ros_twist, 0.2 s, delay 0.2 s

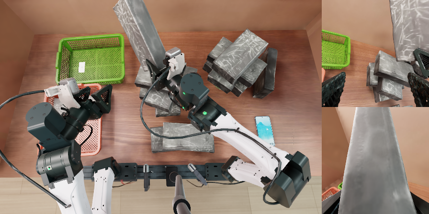R 346 55 385, 81 59 -3, 57 -80 -18, 49. L 244 230 383, 89 -32 -32, -14 -87 47, 88. Camera 15 26 913, 31 2 -95, 0 -100 -2

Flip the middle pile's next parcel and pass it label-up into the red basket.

right_twist: {linear: {x: 0.003, y: 0.001, z: -0.002}, angular: {x: -1.04, y: -0.75, z: 0.01}}
right_gripper: {position: 0.006}
left_twist: {linear: {x: 0.009, y: -0.044, z: 0.056}, angular: {x: 0.33, y: -0.25, z: -0.23}}
left_gripper: {position: 0.088}
